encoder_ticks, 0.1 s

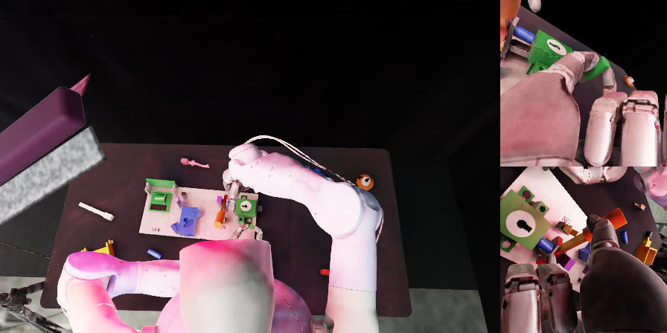R joints 113 -8 -42 71 -31 34 -20, 424 7 129, -59 -3 -80, -80 -4 59, 66, tips -60 -51 201, -57 -130 203, -28 -74 101, -8 -76 93, 11 -84 84. L joints 62 -36 -25 104 105 29 -9, 350 -44 113, 92 -31 25, -30 -95 -8, 12, tips -44 85 191, -44 106 191, -28 79 96, -7 80 91, 12 87 82. Camera 74 -35 1201, 41 -1 -91, -3 -100 0
3335,1960,1566,2858,1701,2437,1824,66,-60,-51,201,-57,-130,203,-28,-74,101,-8,-76,93,11,-84,84,2758,1643,1768,3230,3248,2380,1940,12,-44,85,191,-44,106,191,-28,79,96,-7,80,91,12,87,82

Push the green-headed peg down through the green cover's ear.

3332,1967,1561,2860,1703,2437,1816,70,-60,-51,201,-57,-130,203,-28,-74,101,-8,-76,93,11,-84,84,2700,1631,1861,3195,3340,2380,1913,0,-44,85,191,-44,106,191,-28,79,96,-7,80,91,12,87,82
